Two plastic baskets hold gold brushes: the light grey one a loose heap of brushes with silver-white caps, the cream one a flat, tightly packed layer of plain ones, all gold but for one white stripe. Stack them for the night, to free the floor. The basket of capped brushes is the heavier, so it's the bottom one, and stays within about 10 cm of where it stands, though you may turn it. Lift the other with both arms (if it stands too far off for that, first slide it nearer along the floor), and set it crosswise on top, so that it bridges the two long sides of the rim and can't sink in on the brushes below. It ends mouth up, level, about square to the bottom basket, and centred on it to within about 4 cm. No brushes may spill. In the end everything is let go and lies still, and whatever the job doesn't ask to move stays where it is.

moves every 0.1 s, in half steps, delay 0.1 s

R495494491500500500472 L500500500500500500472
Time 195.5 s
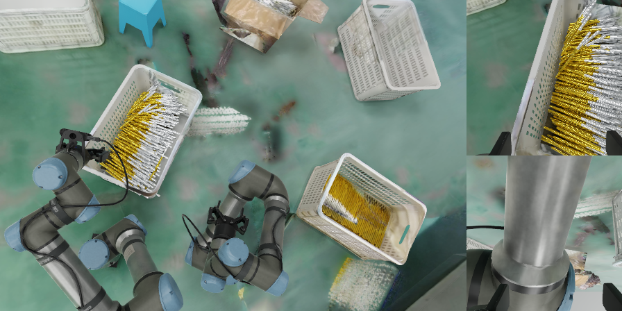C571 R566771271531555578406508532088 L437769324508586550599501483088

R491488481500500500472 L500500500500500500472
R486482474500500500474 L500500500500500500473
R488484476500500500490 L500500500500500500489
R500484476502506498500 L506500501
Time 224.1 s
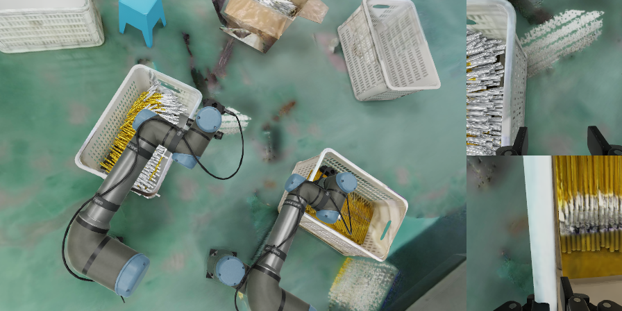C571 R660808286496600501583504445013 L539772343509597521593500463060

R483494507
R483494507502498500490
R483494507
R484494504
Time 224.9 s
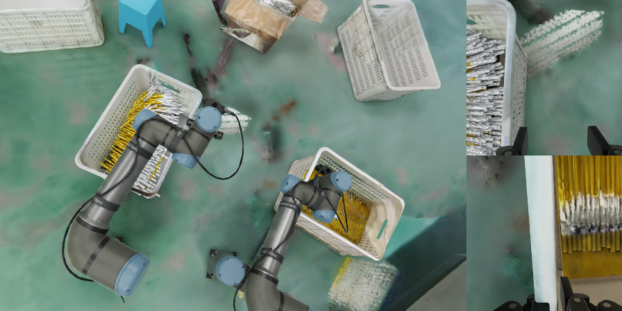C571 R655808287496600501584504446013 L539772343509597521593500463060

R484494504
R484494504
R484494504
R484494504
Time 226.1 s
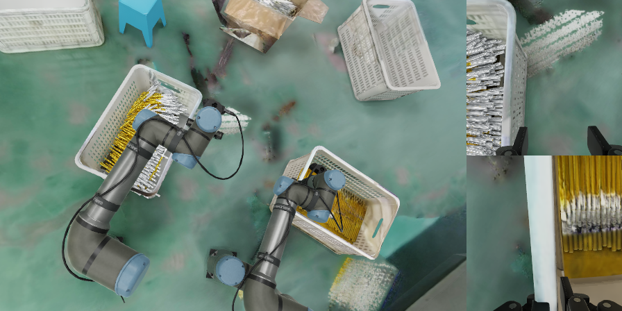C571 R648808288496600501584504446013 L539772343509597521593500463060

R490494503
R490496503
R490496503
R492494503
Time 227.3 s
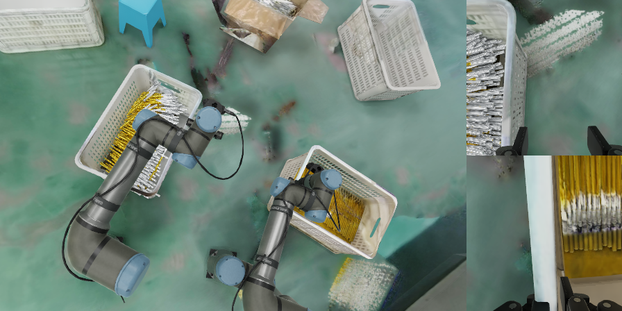C571 R645808289496600501584504446013 L539772343509597521593500463060

R492494503
R494494503
R496494503
R496494503
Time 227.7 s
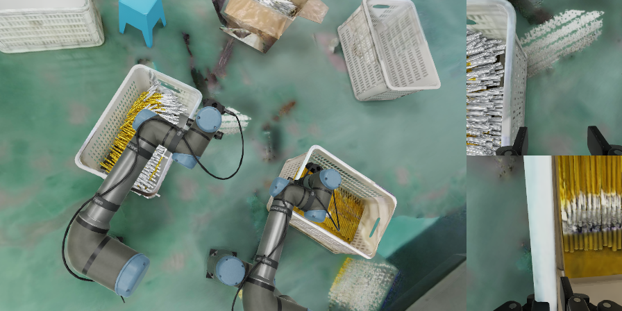C571 R644808289496600501584504446013 L539772343509597521593500463060

R496494503
R496494503
R498494502
R498494502
R498494502
R496494503
R496494503
R498494502
R498496500
R498496500
R492496503
R488494504
R484494504502498500490
R484494504
R484496504
R484496504
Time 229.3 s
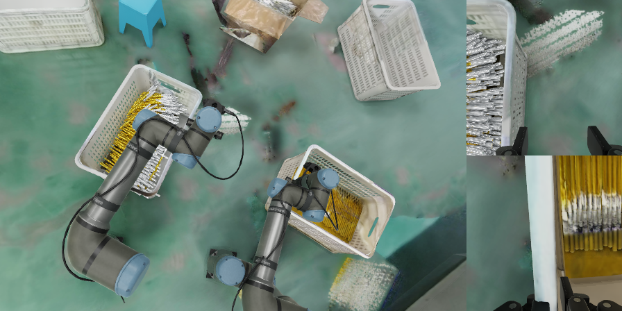C571 R642808289496600501584504446013 L539772343509597521593500463060

R484494504
R484494504
R484494504
R484496504
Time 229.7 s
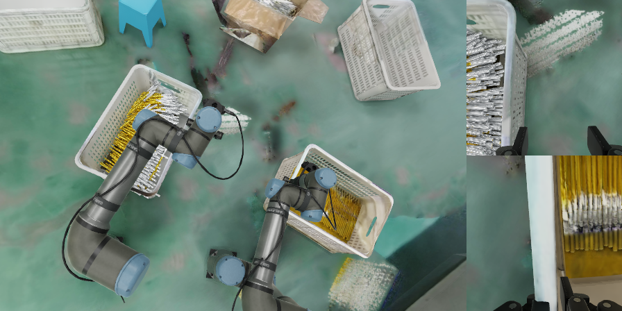C571 R639808290496600501584504446013 L539772343509597521593500463060

R484494504
R484494504
R484494504
R483496505
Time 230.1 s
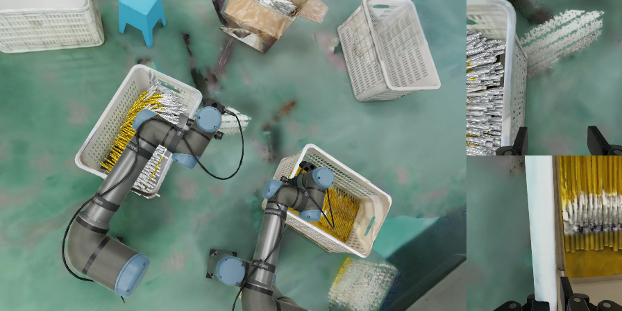C571 R637808290496600501584504446013 L539772343509597521593500463060

R483496505
R484496504
R484494504
R484494504
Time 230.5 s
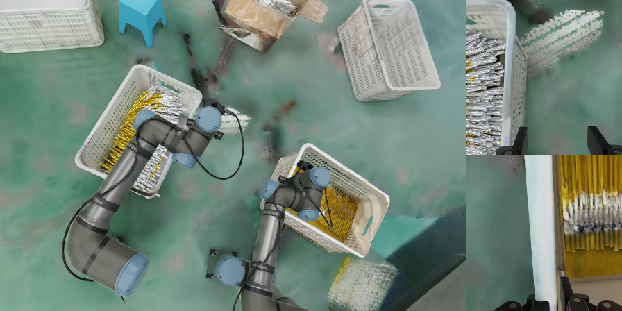C571 R635808290496600501584504446013 L539772343509597521593500463060

R483494505
R484496502
R484496502
R484496504
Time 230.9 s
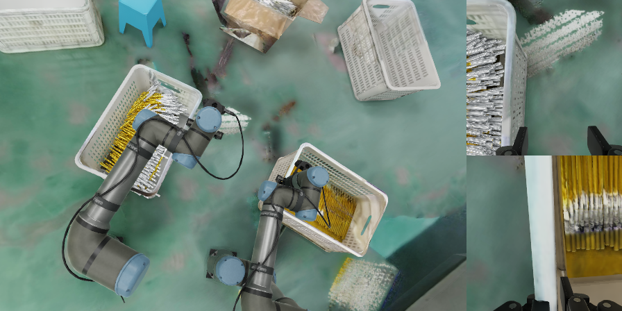C571 R632808291496600501584504446013 L539772343509597521593500463060

R484494504
R484494504
R484494504
R483496505
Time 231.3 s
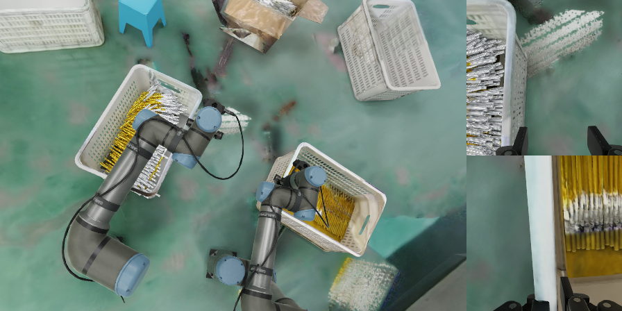C571 R630808291496600501584504446013 L539772343509597521593500463060

R483496505
R482496503
R484496504
R484494504502498500490
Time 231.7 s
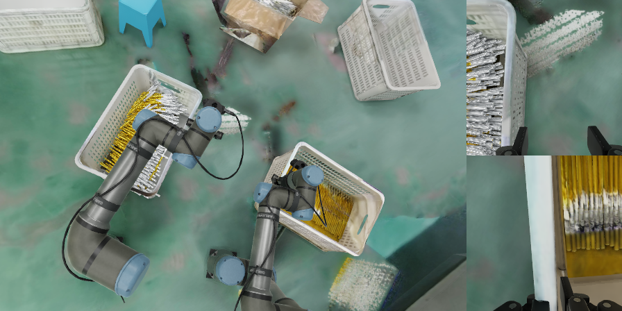C571 R627808292496600501584504446013 L539772343509597521593500463060

R484494504
R484494504
R484496502
R484496504
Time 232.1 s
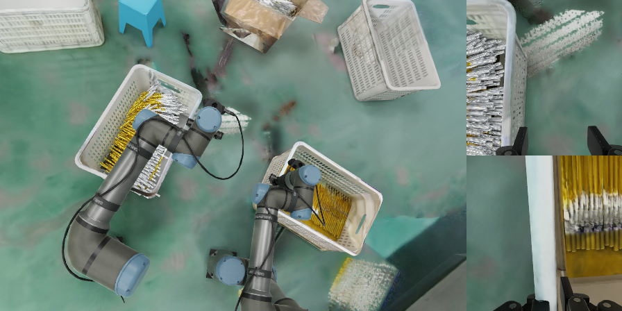C571 R625808292497600501585504447013 L539772343509597521593500463060

R484496504
R484496504
R484494504
R484494504
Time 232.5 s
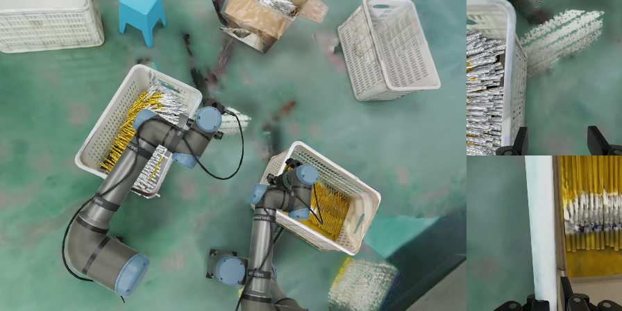C571 R622808293497600501585504447013 L539772343509597521593500463060

R488494504
R492500503
R494502503
R494506503500500498490
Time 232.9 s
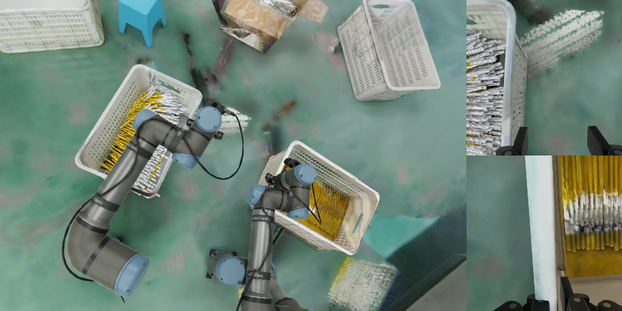C571 R621808293497600501585504447013 L539772343509597521593500463060

R494504503
R494504503
R495504505
R497502505
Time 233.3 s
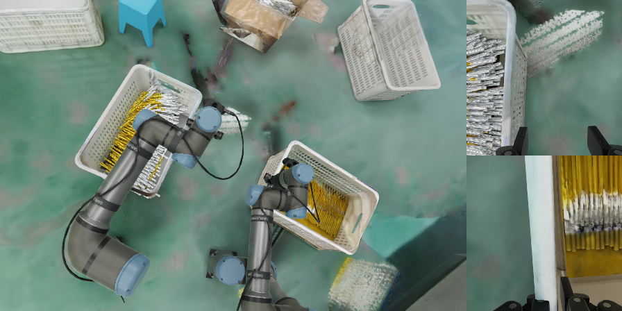C571 R620809293498600501585502447013 L539772343509597521593500463060

R497502505502500498490
R496502503
R496502503
R496500503
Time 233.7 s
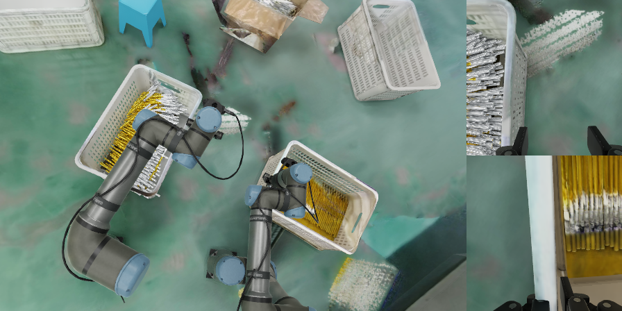C571 R619811294498600501585502447013 L539772343509597521593500463060

R496500503
R496502503500500498490
R496502503
R497502505
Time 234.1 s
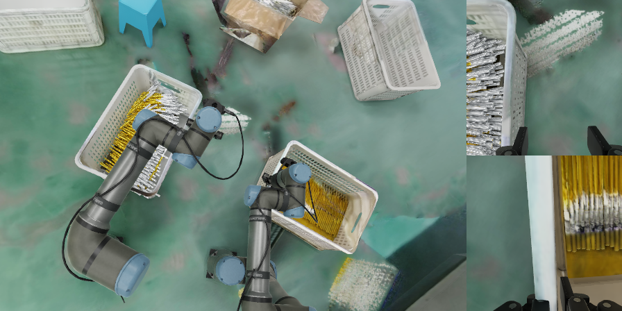C571 R619811294499600500585501447013 L539772343509597521593500463060

R496502503
R497502505
R496502503
R496500503
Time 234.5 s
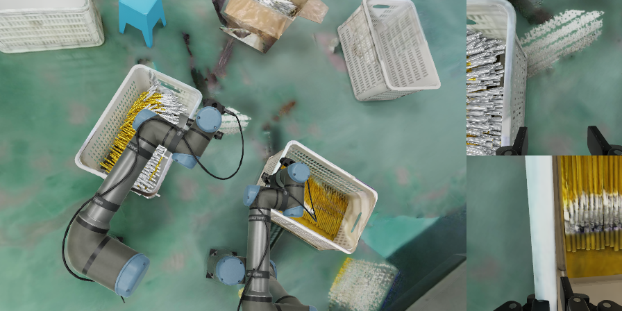C571 R619812294500600500585500447013 L539772343509597521593500463060

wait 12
R500500498500500500540
R501500492500500500540
R501500492500500500540 L502500500
R501498494500500500534
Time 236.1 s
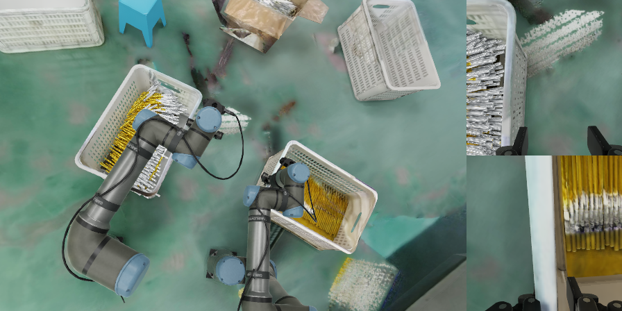C571 R619812294500600500585500447032 L539772343509597521593500463060

R500486498500500500521 L510502497
R500474498500500500509 L516504496
R500466500 L521504495
R500466500 L521504495500502502500
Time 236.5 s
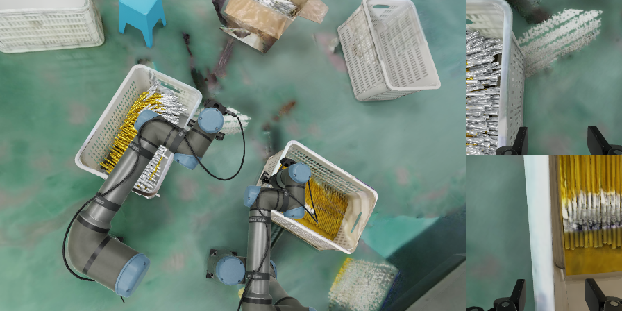C571 R619809293500600500585500447060 L541773342509597521593500463060

R500466500 L521502495
R500466498 L521504493
R500466500 L519504493
R500468500 L519504493500502500500
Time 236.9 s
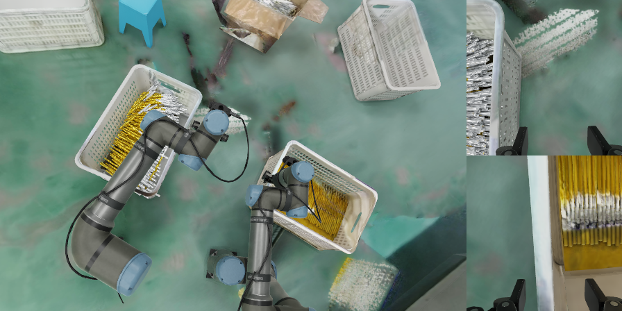C571 R619803293500600500585500447060 L545773341508597521593500462060

R506470499 L521504495
R510472497 L523504494
R513470494 L527504492500502500500
R513470494 L525504492
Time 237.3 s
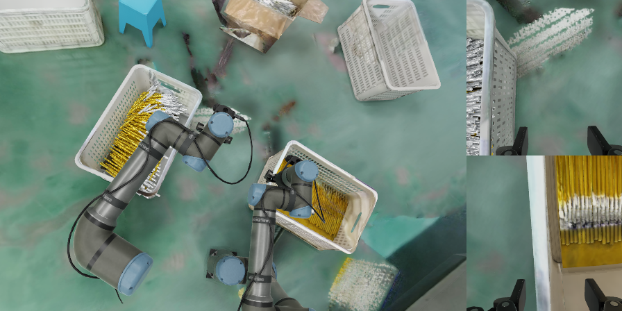C571 R620798293500600500585500447060 L549774340508597521592500461060

R516470496 L527504492500504500500
R514470496 L525506492
R514470496 L527504492
R510480497 L517504495
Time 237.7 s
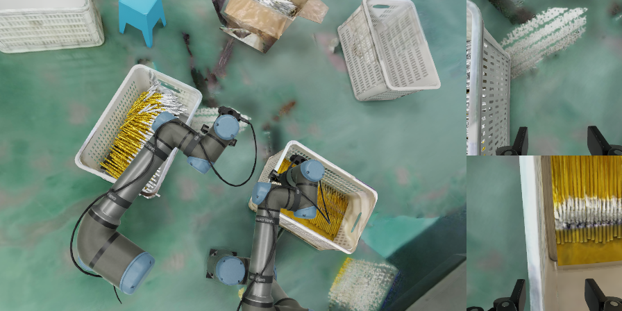C571 R622792292500600500585501447060 L553775338509597521591500460060

R517490495502502500500 L516502496500502500500
R523496492 L516502496
R531496491 L521504493
R531496489500502500500 L521504493
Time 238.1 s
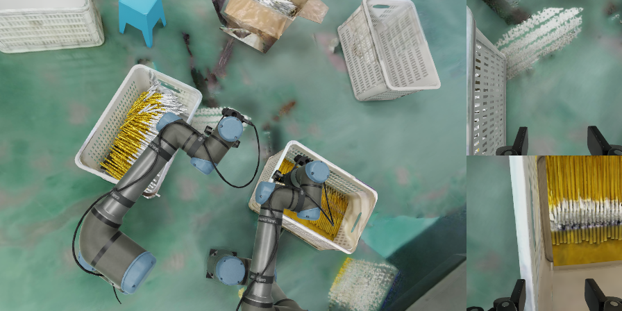C571 R625790291500600501584501446060 L557776337509597520591500459060

R533496489 L521504493500502500500
R531496489 L521504493
R531496491502502500500 L521506493
R529496491 L519504495
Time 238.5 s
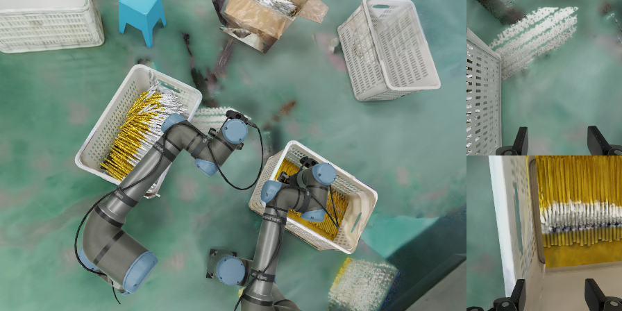C571 R631790290500600501584501446060 L560777335509598520591500458060

R529496491 L519504495500502500500
R529496491 L519502495
R531498489500502498500 L521504493
R533498491 L521504493500502500500
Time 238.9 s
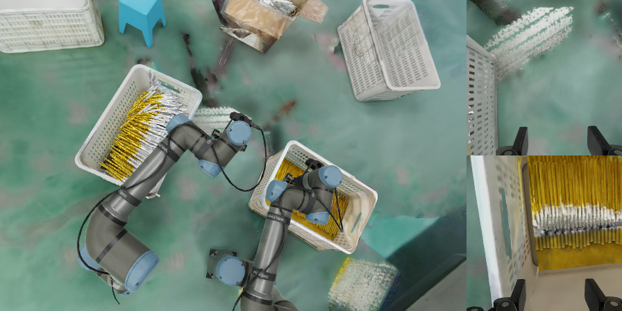C571 R636789288500600502583501445060 L564777334509598520590500457060

R533498489 L521506493
R533498491502502500500 L521504495
R531498489 L521504493
R529498491 L519502493502502500500
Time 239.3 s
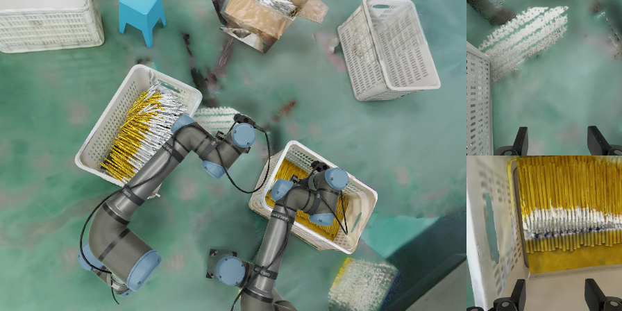C571 R642789286501600502583501444060 L568778333509598520590500456060

R529498491 L519504493
R529498491502502500500 L519504495
R531500489 L521506495
R531498489 L521504495
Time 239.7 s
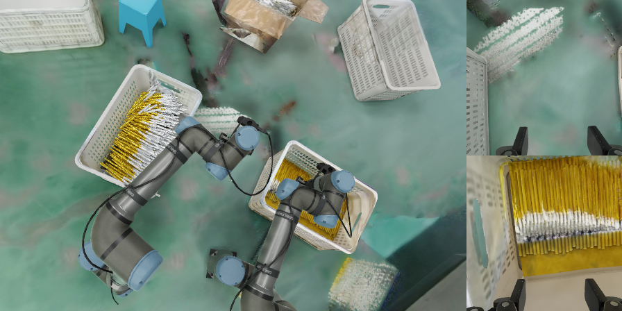C571 R648789284501600503582501443060 L571779331510597520589500455060

R533498489 L521504493500502500500
R533498491 L521504493
R531500489502502500500 L521504493
R529500491 L519504493
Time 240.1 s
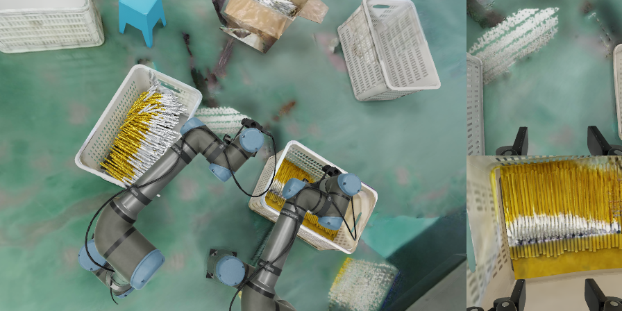C571 R653788283501600503582501443060 L575780330510597520589500455060

R529498490 L517504493502502500500
R529500490 L519504493
R531498489 L521504493
R531500491502502498500 L521506493
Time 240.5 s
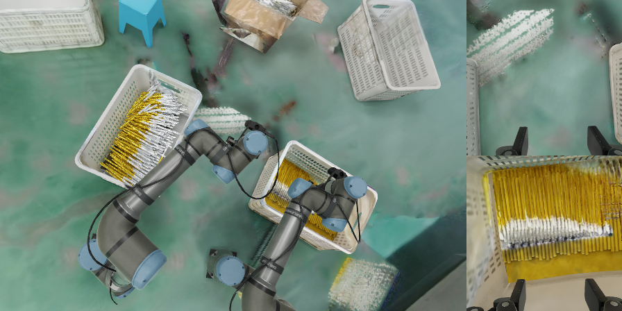C571 R659788281501600504581502442060 L578780329510597521589501454060

R533498491 L519504493
R531498489 L519506493500502500500
R532500487 L521504493
R529500490 L519504493
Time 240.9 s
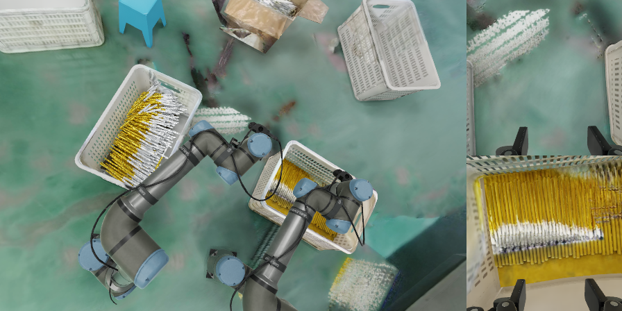C571 R664788279502600505581501441060 L582781327510597521588501453060

R529500490502500500500 L519504495
R529498490 L519506493502502500500
R531498489 L521506493
R531498489502500498500 L521504493
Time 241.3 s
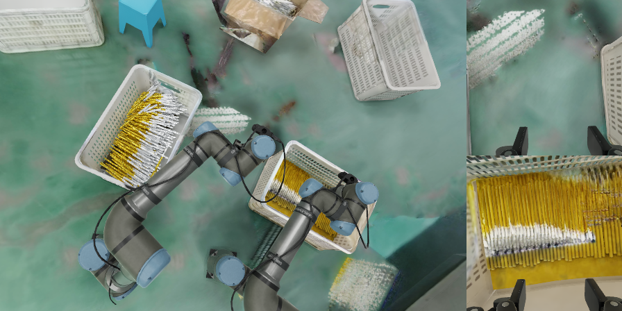C571 R670788277502600505581502441060 L585782326511597521588501452060

R531500489 L519506493
R533500489 L521504493
R533500489502500500500 L521504493500502498500
R529498490 L519504493
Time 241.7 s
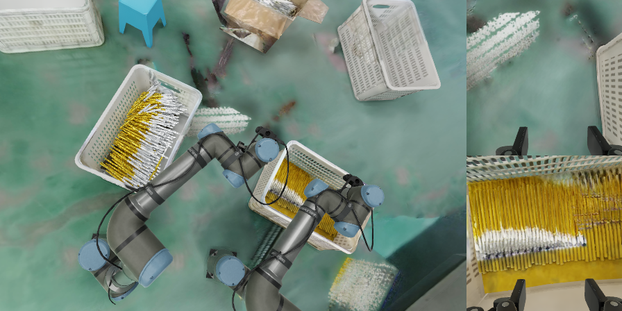C571 R675788275503600506581501441060 L589783325511597522588501452060

R529500490 L519504493
R529500490502500498500 L519506491
R533500489 L521504493
R530498487 L519506493502500500500
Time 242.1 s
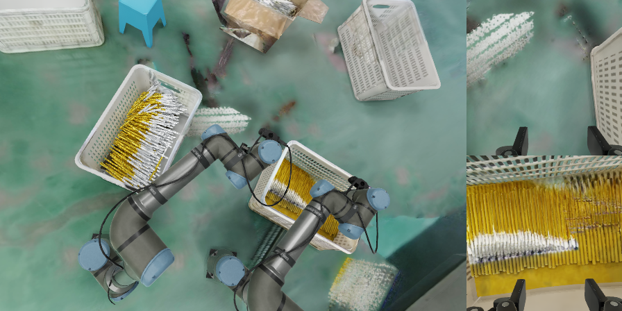C571 R681788273503600508581502441060 L592784323512597521587500451060

R532500487502500500500 L521506493
R530498487 L521506493
R531500489504500497500 L521506493500502498500
R529498490 L517504493
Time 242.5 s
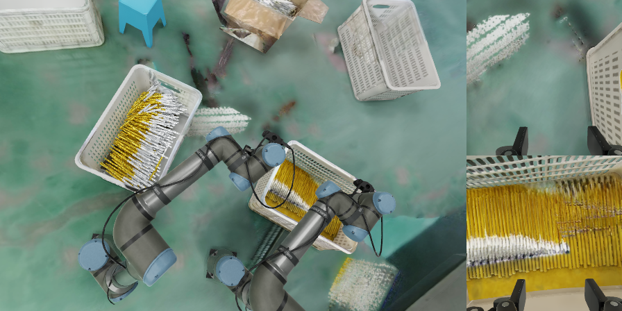C571 R686788271504600509581502441060 L596785322513597522587500451060

R529500490 L519504493
R531500489 L519506491
R530500487502500500500 L521506491502500500500
R530500487 L519506491
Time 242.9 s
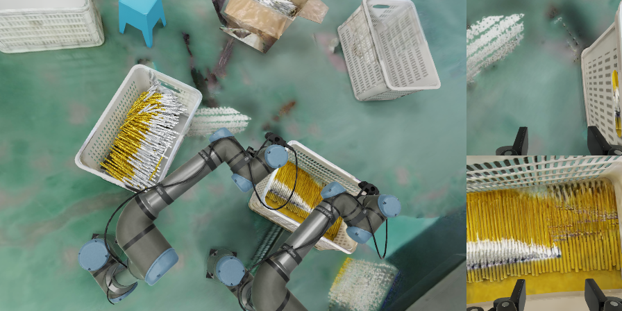C571 R692788269505599510581502442060 L599785320514597522587499450060

R530500487504500497500 L521504493
R531500489 L521504493502502498500
R530500487504498497500 L521506493
R529502490 L519506493
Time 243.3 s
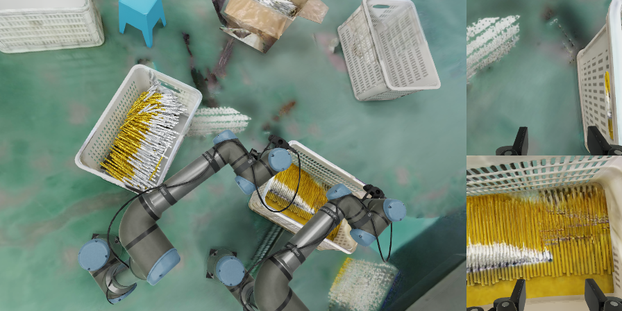C571 R697788267506599511581502442060 L603786319514596523587499450060

R529500490 L519506493
R529502490502500498500 L519506493
R530502487 L519506493
R530502487502498498500 L519506493502502500500
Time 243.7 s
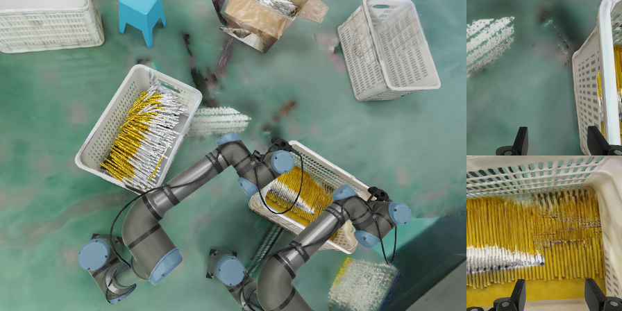C571 R702788265507599513582502442060 L607787317515596523586499449060

R532502487 L519506493
R530502487502498498500 L521506493
R530502487 L521508491
R529502490504500497500 L519506491
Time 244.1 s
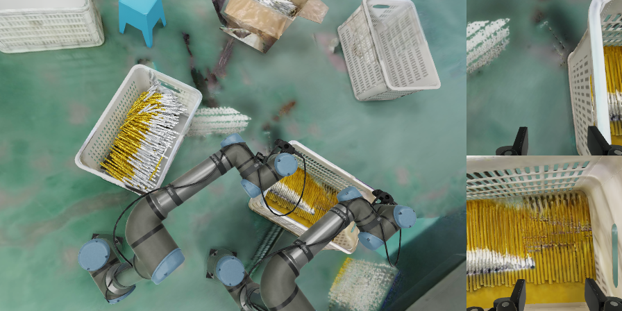C571 R708789263508599513582501443060 L610788316515596524586499449060

R529504490 L517508493502500498500
R529506490502498498500 L517508493
R530506487 L519508493
R530506487502498498500 L519504491
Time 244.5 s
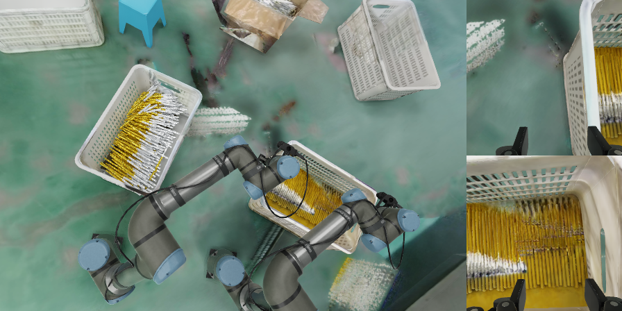C571 R713790261509599515583501444060 L613789315516596524586499449060

R530506487 L519508493
R530506487502498498500 L519508491502502500500
R530506487 L519508493
R528504488502498498500 L519506493
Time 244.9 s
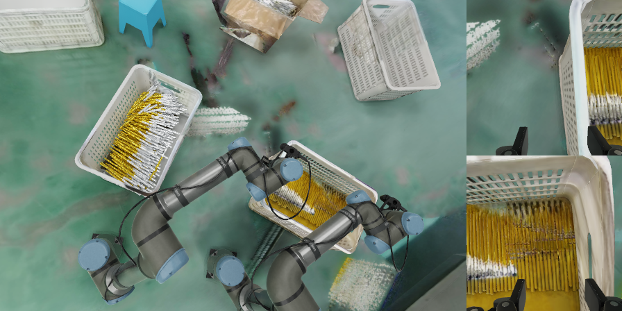C571 R719791258510598516583501445060 L617790313517595525585499448060

R525506490 L517508493
R523506490502498498500 L515508494
R521506493 L513508494
R519506493 L512506496
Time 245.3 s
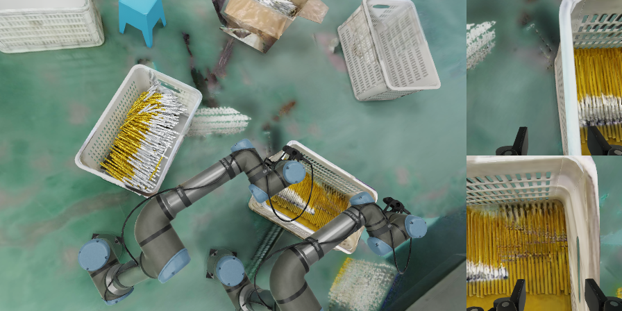C571 R723792257511598516584500445060 L620792312517595525585499448060

R517506493502498498500 L510504497502500498500
R515504494 L510504497
R513504494 L508504497
R511504494 L508500497
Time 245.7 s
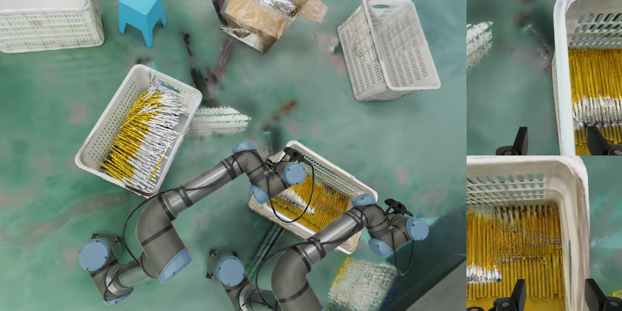C571 R726793256512598517584500446060 L622793311518595526585498448060

R511504494 L508504497
R511502494 L508504497
R509504495 L506504497
R508502497 L504504497
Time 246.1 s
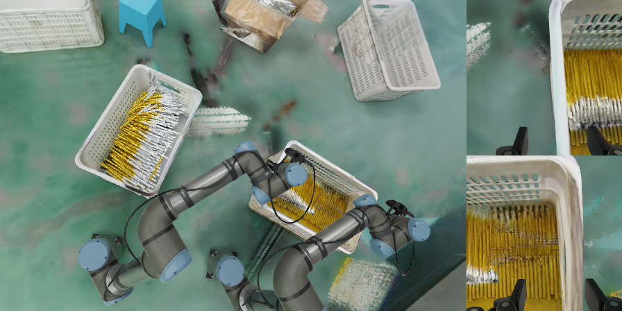C571 R728793255512598517584500446060 L623793311518595526585498448060

R508502497 L506502497
R508502497502498500500 L506502499
R506502497 L504502499
R506502497 L502504500
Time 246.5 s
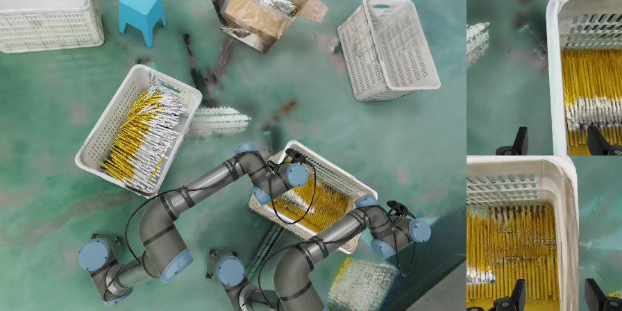C571 R729794254511598518585500447060 L624793310518595526585498448060

R506502497 L504502499
R506502497 L504502499
R506500497 L504502499
R506502497 L504502497
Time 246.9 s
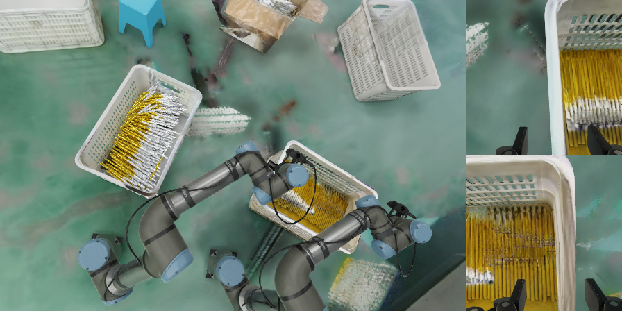C571 R730794254511598518585500447060 L624794310518595526585498448060

R506502497 L504502497
R506502497 L504502497502502500500
R506500497
R506500497 L504502499
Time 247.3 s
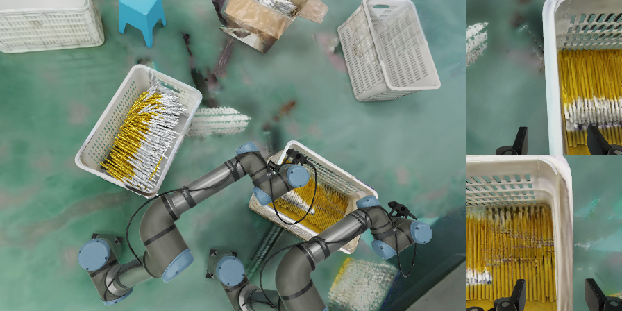C571 R731795253511598518585500447060 L625794310518595526585498447060

R504502497
hold
hold
hold
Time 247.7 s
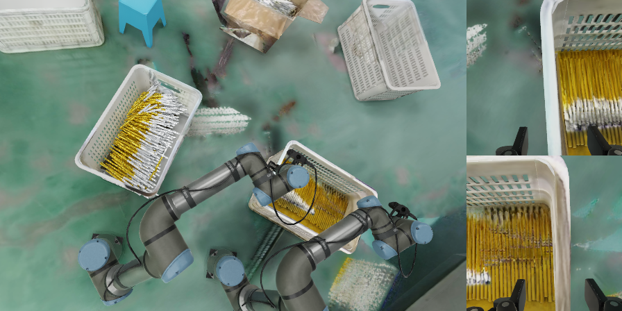C571 R732795253511598518585500447060 L625794310518595526585498447060

hold
R504510501500498498500 L502512500
R507522503 L504524501
R509532505 L506532501
R507534505 L507532503
R507532505 L504530501500498500500
